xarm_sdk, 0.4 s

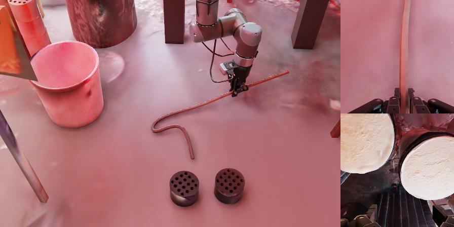R 373 -379 1159, 46 -1 -89, 3 100 0, 88. L -396 31 54, -1 10 -100, 90 44 3, 15. Camera -1491 173 1205, 64 7 -76, 9 -100 -2
right.set_servo_cartesian([373.0, -379.1, 1159.4, 179.9, 27.3, 178.5])
right.set_gripper_position(850)
left.set_servo_cartesian([-396.1, 30.6, 53.7, 178.1, -5.3, 116.6])
left.set_gripper_position(150)

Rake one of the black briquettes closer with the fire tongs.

left.set_servo_cartesian([-421.9, 57.6, 58.3, 177.8, -4.5, 116.6])
left.set_gripper_position(3)
